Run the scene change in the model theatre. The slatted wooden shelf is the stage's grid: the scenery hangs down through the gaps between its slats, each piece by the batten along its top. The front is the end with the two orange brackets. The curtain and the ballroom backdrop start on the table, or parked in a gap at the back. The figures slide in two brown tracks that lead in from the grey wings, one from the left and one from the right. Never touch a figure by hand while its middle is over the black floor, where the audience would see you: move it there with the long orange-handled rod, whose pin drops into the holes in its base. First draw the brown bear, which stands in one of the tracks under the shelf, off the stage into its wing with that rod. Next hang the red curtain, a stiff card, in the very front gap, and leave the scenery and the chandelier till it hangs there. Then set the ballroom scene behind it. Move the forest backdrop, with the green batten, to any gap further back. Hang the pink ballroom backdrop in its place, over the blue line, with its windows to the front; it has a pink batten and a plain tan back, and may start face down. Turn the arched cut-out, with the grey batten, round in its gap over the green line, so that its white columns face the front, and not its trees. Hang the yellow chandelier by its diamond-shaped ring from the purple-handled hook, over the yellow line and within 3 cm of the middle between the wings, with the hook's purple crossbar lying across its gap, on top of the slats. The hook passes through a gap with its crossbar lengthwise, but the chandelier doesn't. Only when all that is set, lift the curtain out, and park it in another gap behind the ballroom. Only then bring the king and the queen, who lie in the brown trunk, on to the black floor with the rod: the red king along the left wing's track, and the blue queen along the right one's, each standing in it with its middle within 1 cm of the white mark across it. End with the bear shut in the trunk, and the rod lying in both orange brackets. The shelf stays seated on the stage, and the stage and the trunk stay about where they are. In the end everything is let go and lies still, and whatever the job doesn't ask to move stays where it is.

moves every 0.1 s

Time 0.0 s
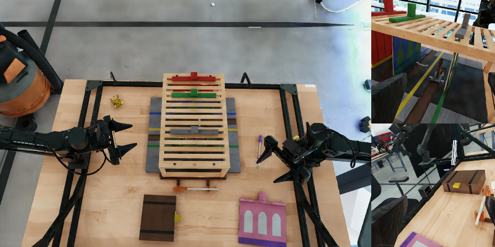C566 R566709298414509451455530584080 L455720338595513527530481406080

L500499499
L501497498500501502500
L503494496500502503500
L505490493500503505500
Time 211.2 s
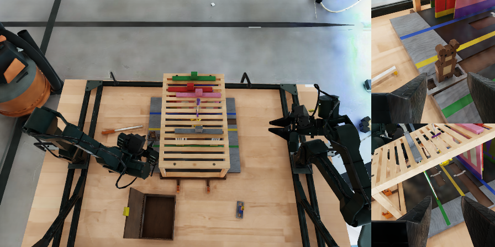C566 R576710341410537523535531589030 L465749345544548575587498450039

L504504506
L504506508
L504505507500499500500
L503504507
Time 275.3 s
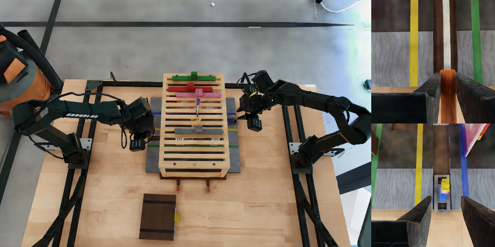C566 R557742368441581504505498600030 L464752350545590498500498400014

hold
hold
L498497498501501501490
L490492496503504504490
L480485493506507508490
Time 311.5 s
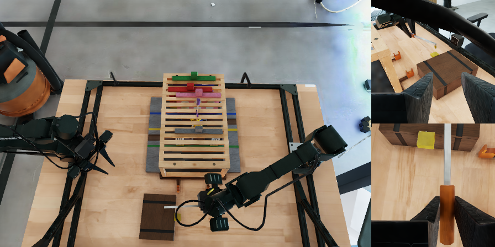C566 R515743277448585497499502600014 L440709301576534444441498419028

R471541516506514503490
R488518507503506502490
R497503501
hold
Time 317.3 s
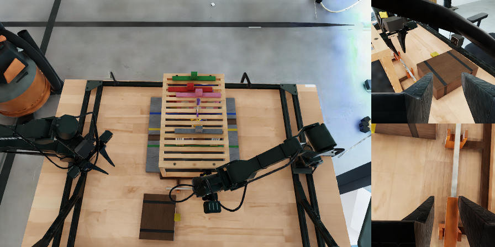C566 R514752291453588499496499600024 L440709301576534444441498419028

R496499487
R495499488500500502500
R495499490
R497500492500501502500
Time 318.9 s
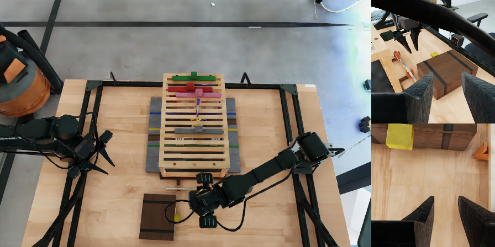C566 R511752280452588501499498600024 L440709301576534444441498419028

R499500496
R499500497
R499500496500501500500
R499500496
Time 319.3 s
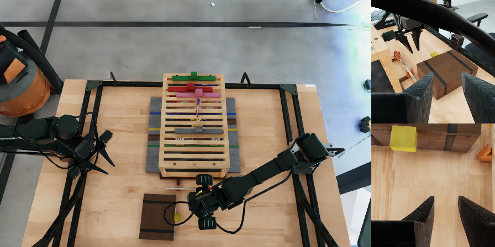C566 R510752279452588501500499600024 L440709301576534444441498419028

R500500496
R499500498
hold
hold
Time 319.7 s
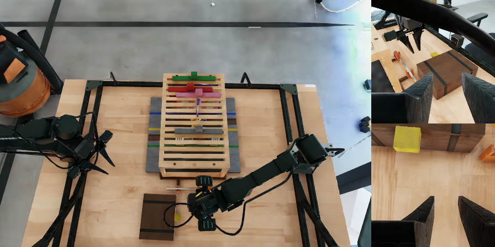C566 R510752278452588501500499600024 L440709301576534444441498419028

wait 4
R508488494
R528465484
R544447478
R540454484
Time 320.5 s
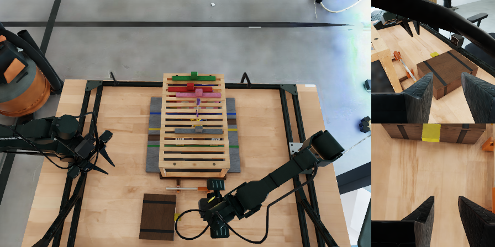C566 R521738272452588501500498600024 L440709301576534444441498419028

R520478493
R504495499
hold
hold
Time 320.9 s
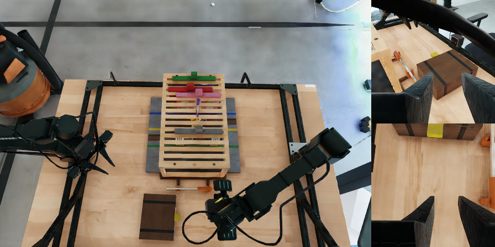C566 R524735271452588502500498600024 L440709301576534444441498419028

hold
hold
hold
hold
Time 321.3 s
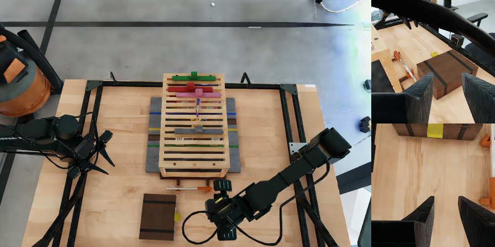C566 R524735271452588502500498600024 L440709301576534444441498419028

hold
hold
hold
hold
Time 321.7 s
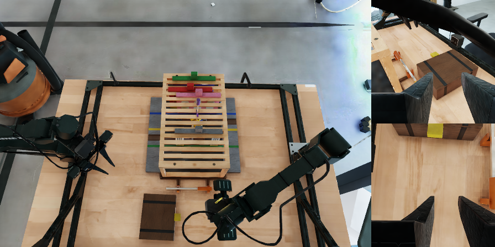C566 R524735271452588502500498600024 L440709301576534444441498419028

hold
hold
hold
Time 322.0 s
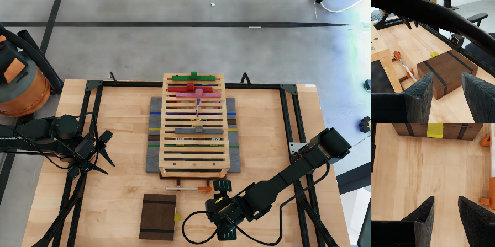C566 R524735271452588502500498600024 L440709301576534444441498419028

hold
hold
hold
hold
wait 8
done
